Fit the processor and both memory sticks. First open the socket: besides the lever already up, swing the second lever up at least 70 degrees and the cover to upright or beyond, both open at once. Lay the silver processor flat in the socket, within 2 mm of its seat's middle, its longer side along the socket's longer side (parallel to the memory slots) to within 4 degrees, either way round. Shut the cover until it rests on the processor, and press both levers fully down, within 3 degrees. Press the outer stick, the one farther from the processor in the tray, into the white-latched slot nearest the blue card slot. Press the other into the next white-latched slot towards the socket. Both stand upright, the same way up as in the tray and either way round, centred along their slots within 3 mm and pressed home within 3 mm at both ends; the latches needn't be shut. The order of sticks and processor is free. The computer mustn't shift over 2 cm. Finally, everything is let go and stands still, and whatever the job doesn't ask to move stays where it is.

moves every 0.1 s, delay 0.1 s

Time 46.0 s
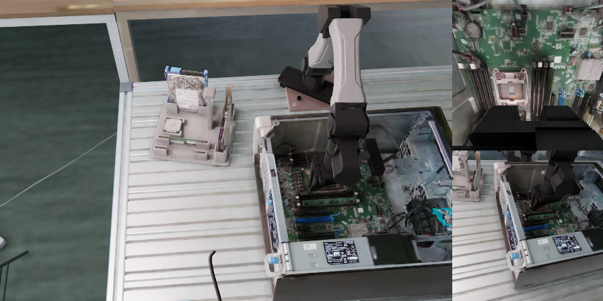C553 R552769420501600500509500400009

R501506499501500500500
R500506500
R500506500502500500500
R501503500
hold
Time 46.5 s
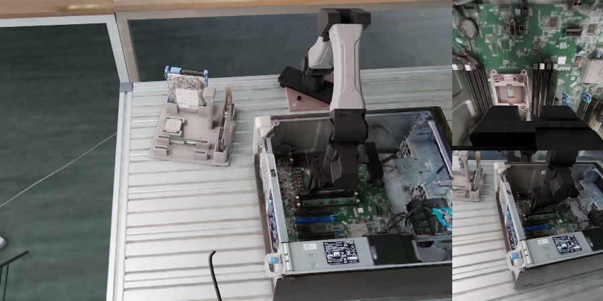C553 R552772421501600502509502400009

R500498499
R500498499
R501498499
R501498499
R500498499
R500498499
R500498499
R500498498
R500498498
R500498497
R500499497
R500498497499500500495
R500498498499500500495
R500499498
R500499498
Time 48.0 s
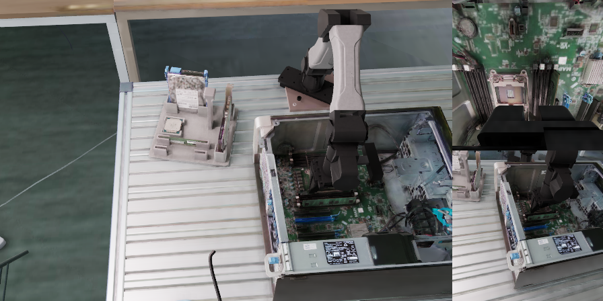C553 R552772420501600502509502400001

hold
R504487500
R507476500501499500500
R511469499
R513466500
R518467500
R522465500496501500500
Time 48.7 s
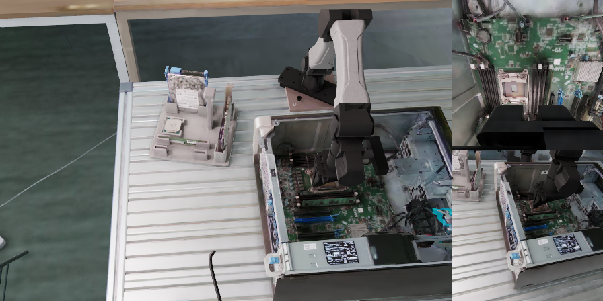C553 R553764421501600506510506401002

R527466501496501500500
R531466501495501499500
R535469501495501498500
R538472501495501497500
R538478502495501497500
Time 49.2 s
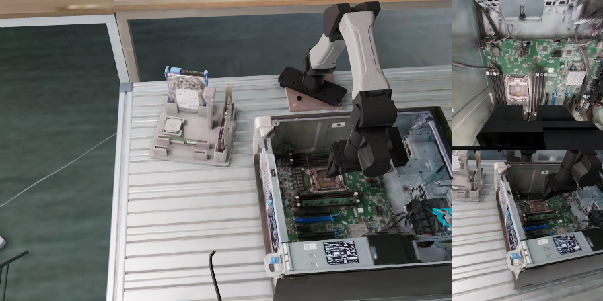C553 R561755421497600506510507401002

R536483502496501497500
R532487503496502496500
R524490502497502496500
R521493502497501496500
R520494501497501496500
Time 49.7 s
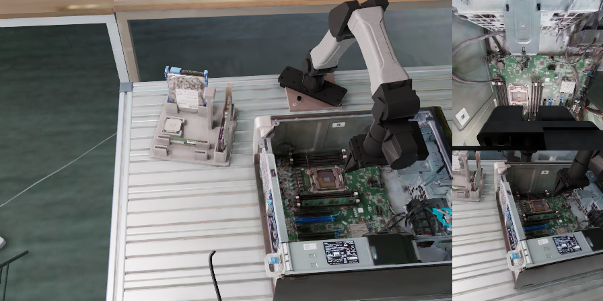C553 R570751422497600505510505401002

R521494502498500496500
R520495502498500496500
R520496501498500496500
R519496501498501497500
R519497501498501497500
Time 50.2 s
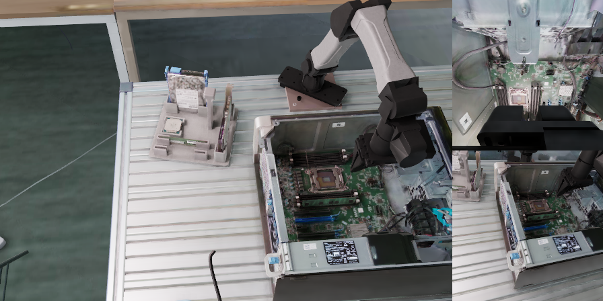C553 R574751422497600504510504401002

R516497501499501497500
R512497501499501497500
R510497500499501497500
R509497500499501497500
R509497500499501497500
